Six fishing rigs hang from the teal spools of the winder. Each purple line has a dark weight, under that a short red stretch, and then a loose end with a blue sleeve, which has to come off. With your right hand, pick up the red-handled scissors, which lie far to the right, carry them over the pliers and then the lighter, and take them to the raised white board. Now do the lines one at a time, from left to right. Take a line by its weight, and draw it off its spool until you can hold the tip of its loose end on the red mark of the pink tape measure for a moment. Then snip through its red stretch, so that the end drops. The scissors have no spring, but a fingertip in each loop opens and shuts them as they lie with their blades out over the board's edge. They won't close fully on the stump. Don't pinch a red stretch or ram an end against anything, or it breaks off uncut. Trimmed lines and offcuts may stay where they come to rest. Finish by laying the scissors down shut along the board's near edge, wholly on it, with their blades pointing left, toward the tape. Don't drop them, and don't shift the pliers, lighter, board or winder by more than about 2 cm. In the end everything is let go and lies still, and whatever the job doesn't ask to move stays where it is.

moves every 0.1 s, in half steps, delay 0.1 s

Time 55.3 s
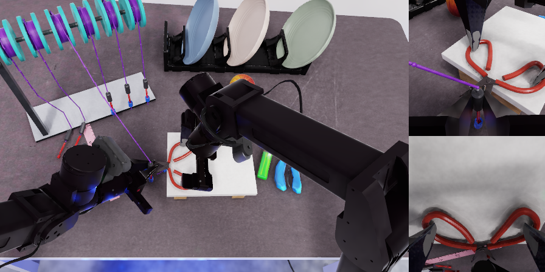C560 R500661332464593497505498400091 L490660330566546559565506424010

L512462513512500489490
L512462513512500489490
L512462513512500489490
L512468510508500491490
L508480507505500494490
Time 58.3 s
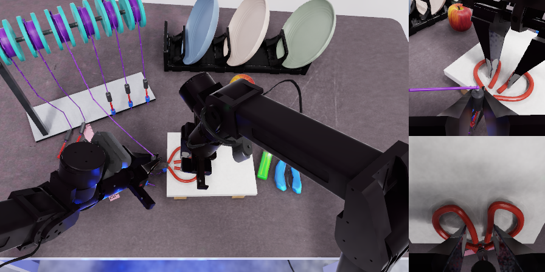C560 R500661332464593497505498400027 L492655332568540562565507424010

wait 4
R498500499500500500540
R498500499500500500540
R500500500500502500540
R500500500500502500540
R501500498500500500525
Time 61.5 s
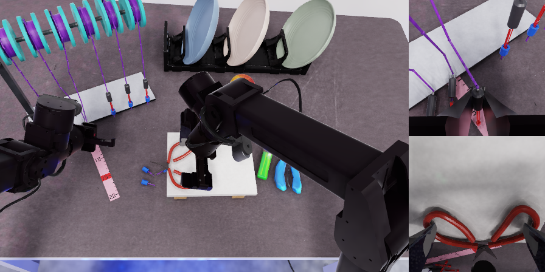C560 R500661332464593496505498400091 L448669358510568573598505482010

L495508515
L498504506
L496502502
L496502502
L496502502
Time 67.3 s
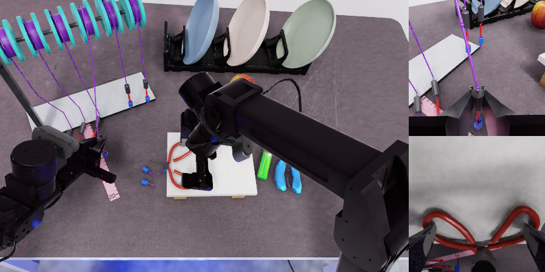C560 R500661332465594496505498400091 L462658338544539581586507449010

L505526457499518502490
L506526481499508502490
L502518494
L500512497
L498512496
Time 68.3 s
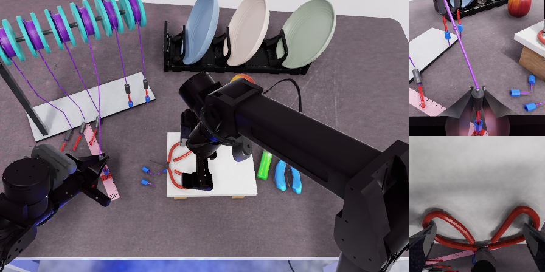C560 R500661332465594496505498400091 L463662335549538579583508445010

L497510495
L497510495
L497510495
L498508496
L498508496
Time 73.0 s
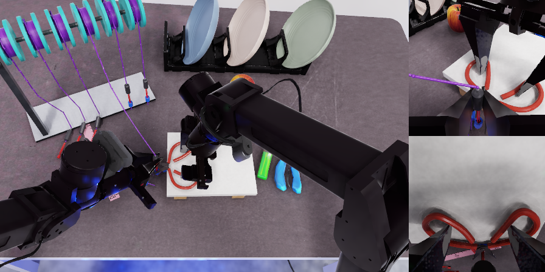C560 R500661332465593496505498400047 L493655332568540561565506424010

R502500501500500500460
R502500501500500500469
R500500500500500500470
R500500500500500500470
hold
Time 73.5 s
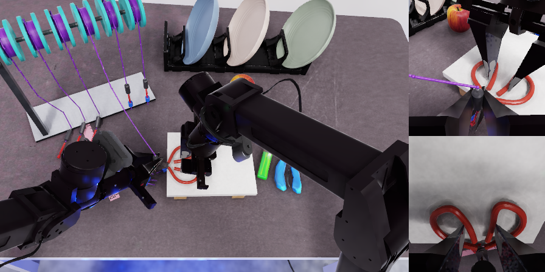C560 R500661332465593496505498400031 L493655332568540561565506424010

hold
hold
hold
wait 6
R500500500500500500540
R500500500500500500540
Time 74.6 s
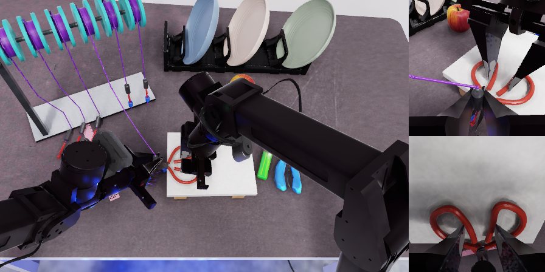C560 R500661332465593496505498400037 L493655332568540561565506424010

R500500500500500500540
R500500500500500500536
R500500500500500500521
R500500500500500500510
hold
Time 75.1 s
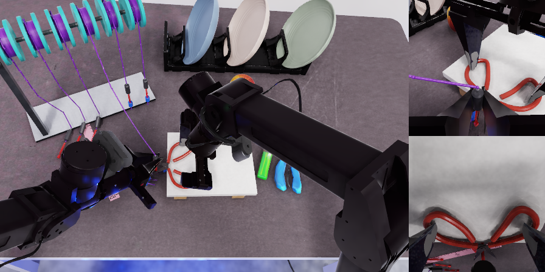C560 R499661332464593496505498400091 L493655332568540561565506424010

hold
hold
hold
hold
L489500498
L479500497
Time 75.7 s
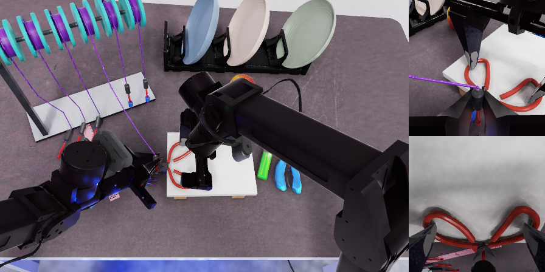C560 R499661332464593496505498400091 L492654332568540562565506424010

L454506498499496502490
L438512499496492505490
L431520522489478509490
L434528543482464511490
L432532557480454511490
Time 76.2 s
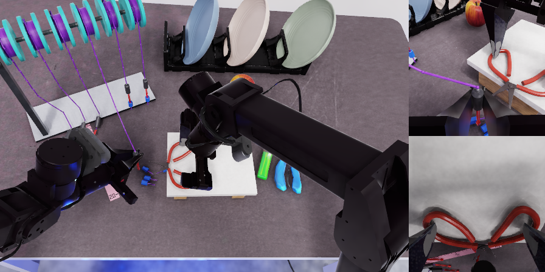C560 R499661332464593496505498400091 L479656336559545567574505433010

L427530563480448511490
L427530563480446511490
L427532563477446512490
L432532560478452510490
L436532558480456511490
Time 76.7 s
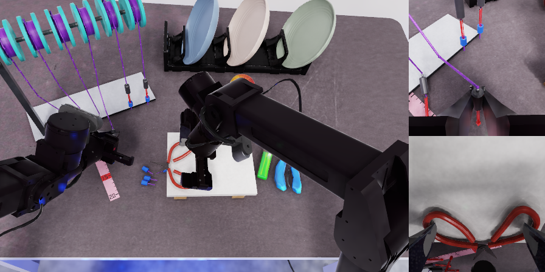C560 R499661332464593496505498400091 L461664354522562576595505469010

L460532555482470508490
L478532555485482505490
L493526542489492504490
L496520526492496503490
L498512511495498503490
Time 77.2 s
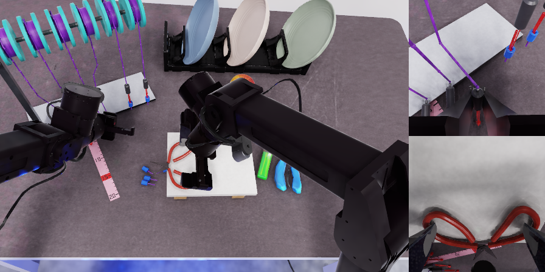C560 R500661332464593496505498400091 L458669364512568572598506479010

L496508502
L496504499
L496504499
L496504499
L496504499
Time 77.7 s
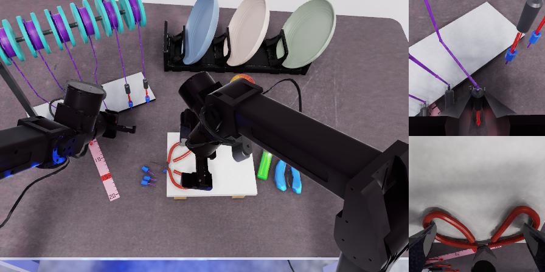C560 R500661332464593496505498400091 L458669365511569571598506479011

L496504499
L496502499
hold
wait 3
L500500500500500500522
L500500500500500500522
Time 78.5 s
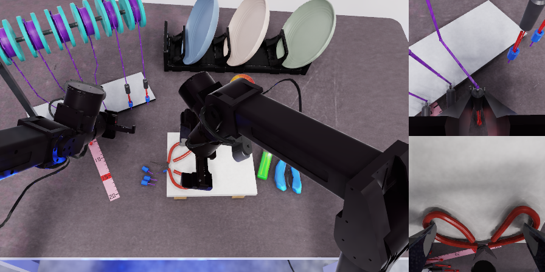C560 R500661332464593496505498400091 L458669365511569571598506479015

L500500500500500500516
hold
hold
hold
hold
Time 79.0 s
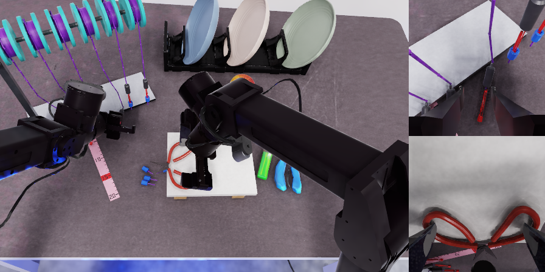C560 R500661332464593496505498400091 L458669365511569571598506479031

hold
hold
L496492489504500498500
L496484478510500498500
L506464478521500497500
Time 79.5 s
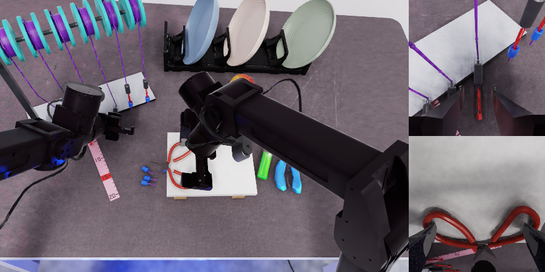C560 R500661332464593496505498400091 L457668362511568573598506480031

L517448480529502494500
L538436511535504493500
L551434539535504493500
L555442553532504493500
L551446554531504495500
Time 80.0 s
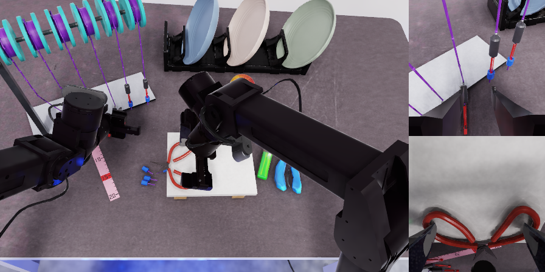C560 R500661332464593496505498400091 L465655366515548586598507479031

L535476551518502497500
L521500550508502499500
L510512538
L509508526
L509500513
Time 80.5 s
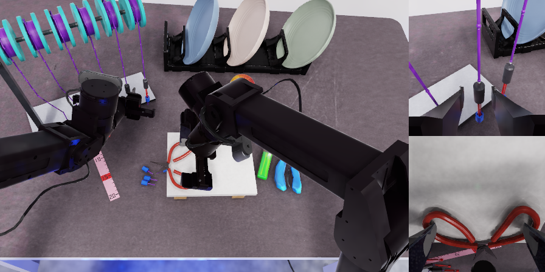C560 R500661332464593496505498400091 L470654377515541590598507480031

L506498505
L503496503
L503496503
L506498502
L507498501
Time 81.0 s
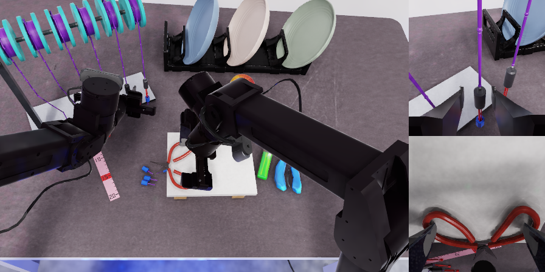C560 R500661332464593496505498400091 L470654377515541590598508480031

L504498501
hold
hold
hold
hold
L500500500500500500469
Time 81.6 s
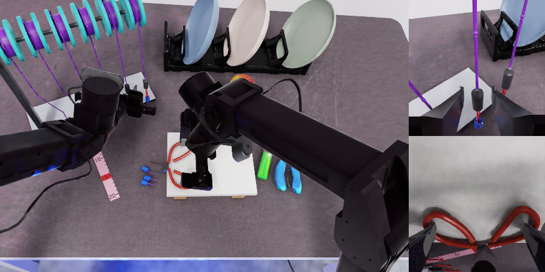C560 R500661332464593496505498400091 L470654377516541590597508479024

L500500500500500500469
L500500500500500500483
L500500500500500500490
L500500500500500500490
L500500500500500500490
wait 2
L497500485
L495500469
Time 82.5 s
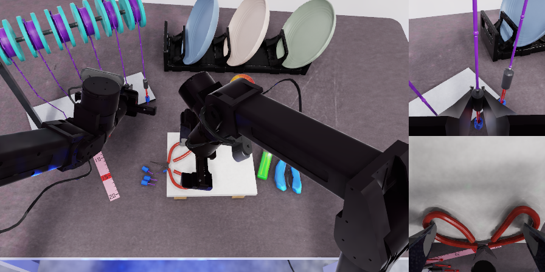C560 R500661332464593496505498400091 L470654376517541590597508478010

L488504437500508500490
L482508413500514500490
L479512399500524500490
L480518395500532500490
L479520392499534502490
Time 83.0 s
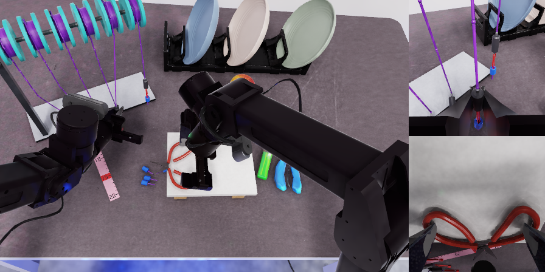C560 R500661332464593496505498400091 L466655354531539586593507463010

L481520394499534502490
L483522401499532502490
L483526409497530500490
L492532442496520502490
L498536472496510502490
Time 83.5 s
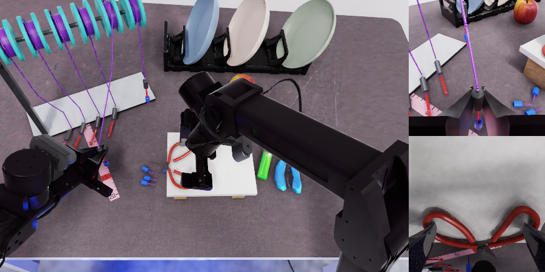C560 R500661332464593496505498400091 L463659336548539579584507445010

L499528489
L498520493
L498512496
L498508496
L498504496
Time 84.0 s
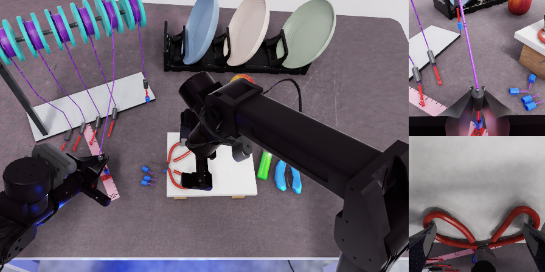C560 R500661332464593496505498400091 L463662335549539578583507445010

L500506494
L498506493
L500504494
L500504497
L500504497
L500504497
L498504499
L498504499
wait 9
L500494497
L501484498
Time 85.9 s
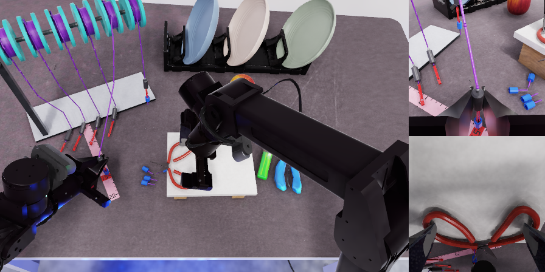C560 R500661332464593496505498400091 L463662334549540577583507444010

L525472495500510500490
L551460496504518498490
L583456493507532498490
L604458490508538497490
L597464494507532495490
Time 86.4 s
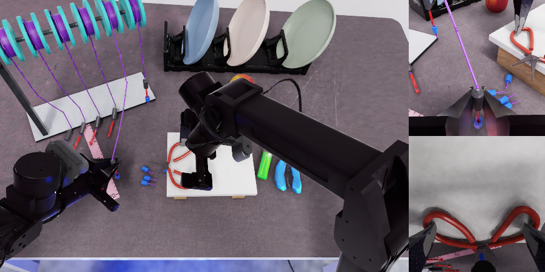C560 R500661332464593496505498400091 L476659330561544566571506430010

L581468501507522495490
L563472510508510494490
L554474515508502494490
L538474517508498494490
L528472516509498492490
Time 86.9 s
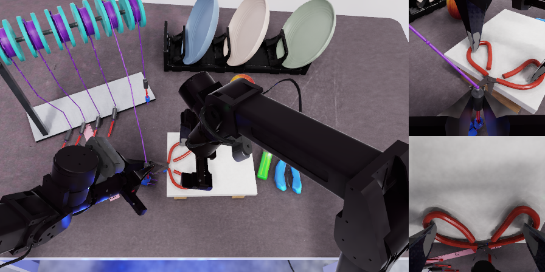C560 R500661332464593496505498400091 L490659330567545560564506423010

L518474513509498492490
L514474512508498494490
L511472512507500492490
L509474511507500492490
L508476509507500492490
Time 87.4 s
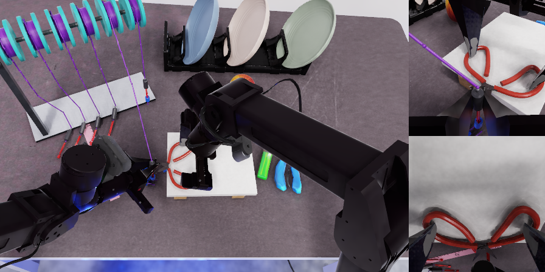C560 R500661332464593496505498400091 L491658330567544560564506424010

L509476508507500492490
L509478508505500494490
L506484505504500495490
L503492503
hold
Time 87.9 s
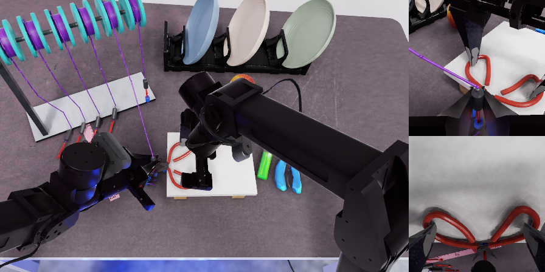C560 R500661332464593496505498400091 L492655331568541561565507424010

hold
hold
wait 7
R500500500500500500460
R500500500500500500460
R498500499500500500460
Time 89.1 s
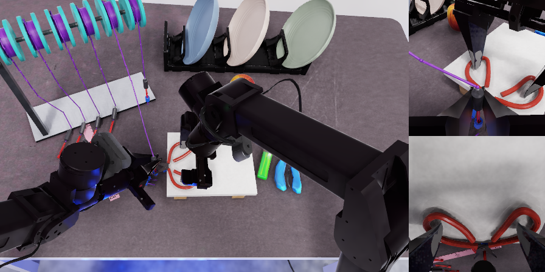C560 R500661332465593496505498400059 L492655331568540561565507424010

R498500499500500500460
R500500500500500500460
R500500500500500500469
R500500500500500500474
R500500500500500500474
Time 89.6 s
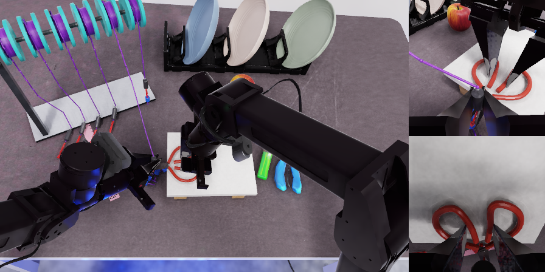C560 R500661332465593497505498400027 L492655331568540561565506424010

R500500500500500500474
hold
hold
hold
hold
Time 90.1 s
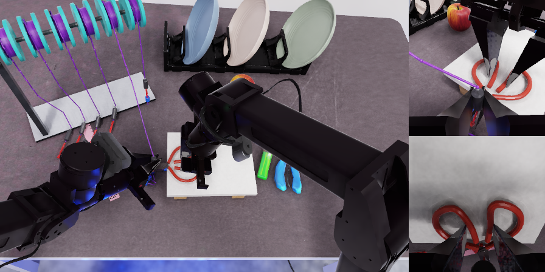C560 R500661332465593497505498400027 L492655331568540561565506424010

hold
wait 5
R500500500500500500540
R500500500500500500540
R500500500500500500540
R500500500500500500539
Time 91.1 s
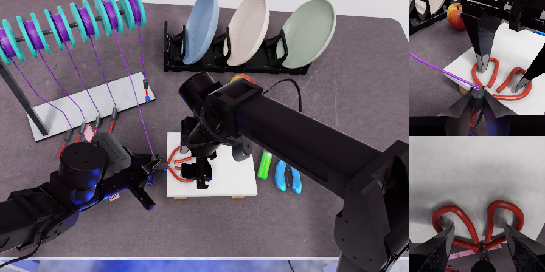C560 R500661332465593497505499400074 L492655331568540561565506424010

R498500499499500502525
R500500497499500502512
hold
hold
hold
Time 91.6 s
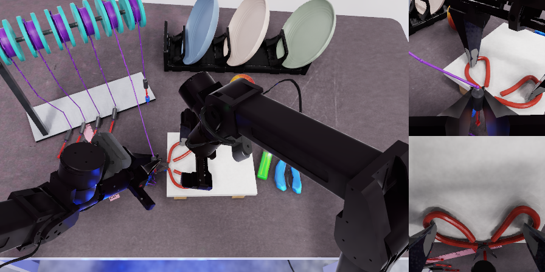C560 R499661332464593497505499400091 L492655331568540561565506424010

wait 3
L489500498
L480500496
L457506497499496502490
L442512500496494505490
L443520530491478508490
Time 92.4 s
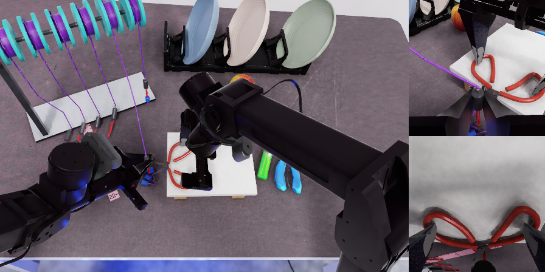C560 R500661332464593497505498400091 L485655332567540563567506426010

L450526557485466511490
L453530576481454513490
L451530582478450513490
L448530582478448513490
L446530580478448513490
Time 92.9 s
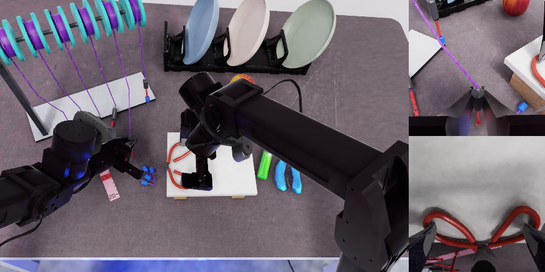C560 R500661332464593497505498400091 L475661349540554574586504450010

L452532577478452513490
L457534574480456511490
L473534564484470510490
L486534556485482508490
L494526540489492506490
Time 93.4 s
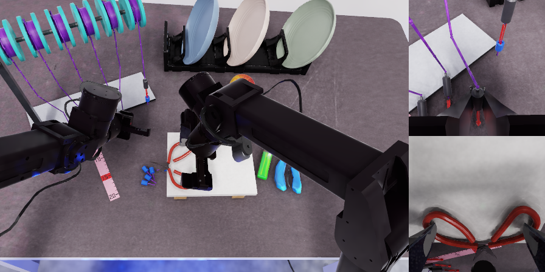C560 R500661332464593496505498400091 L468668368515567573597505475010

L495520527492496503490
L494512513495498503490
L495508503
L496506499
L497506500
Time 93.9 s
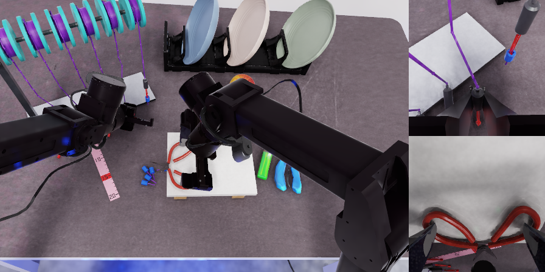C560 R500661332464593496505498400091 L468670370514569571597506476010

L496506499
L496504499
L497504500
L497502500
hold
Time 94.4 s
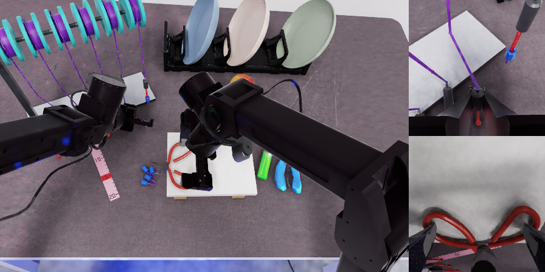C560 R500661332464593496505498400091 L467670370513570571597506476010

hold
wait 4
L500500500500500500522
L500500500500500500522
L500500500500500500516
hold
